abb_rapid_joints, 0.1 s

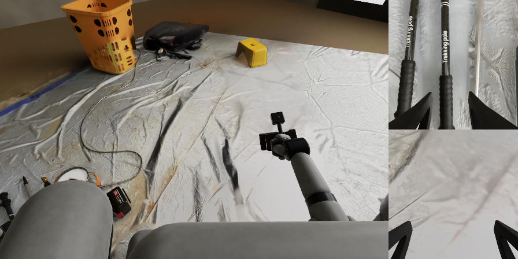R joints 5 13 0 -98 0 40 0, 600 -278 139, 76 -13 -64, 1 -98 20, 89. L joints 27 21 60 -101 20 63 -16, 230 615 99, 34 36 -87, 73 -68 0, 40. Torso joints 21. Base. Camera 63 61 747, 70 0 -72, -1 -100 0
T_ROB_R: MoveAbsJ [5.0,13.4,0.4,-98.1,-0.4,40.4,0.0], vmax, fine, tool0;
T_ROB_R: g_MoveTo 89.4;
T_ROB_L: MoveAbsJ [26.9,21.5,59.8,-100.9,20.0,63.1,-16.1], vmax, fine, tool0;
T_ROB_L: g_MoveTo 40.0;
Set_torso [20.5];
Set_base [0.0,0.0,0.0];

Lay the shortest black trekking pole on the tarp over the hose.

T_ROB_L: MoveAbsJ [26.9,21.5,59.8,-100.9,19.8,63.0,-16.1], vmax, fine, tool0;
T_ROB_L: g_MoveTo 39.5;
Set_torso [19.4];
